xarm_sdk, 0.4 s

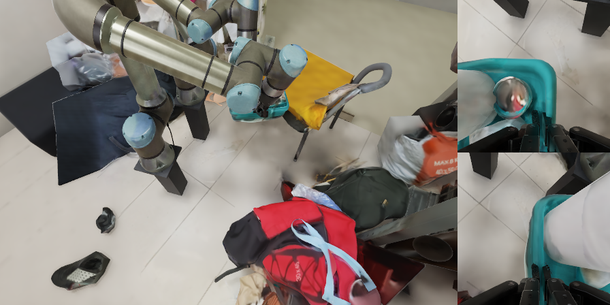R 386 32 521, -30 22 -93, -29 90 31, 6. L 306 165 518, 6 -30 -95, -30 90 -31, 7. Camera 473 -548 1157, -19 48 -86, 96 28 -5
right.set_servo_cartesian([386.4, 32.2, 521.5, 161.5, -12.0, -158.1])
right.set_gripper_position(62)
left.set_servo_cartesian([306.4, 165.5, 517.5, -162.0, -1.9, -162.5])
left.set_gripper_position(69)

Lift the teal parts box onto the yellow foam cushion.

right.set_servo_cartesian([418.6, 99.5, 576.3, 161.4, -12.0, -153.4])
right.set_gripper_position(3)
left.set_servo_cartesian([327.7, 225.4, 573.7, -162.0, -2.0, -157.7])
left.set_gripper_position(0)
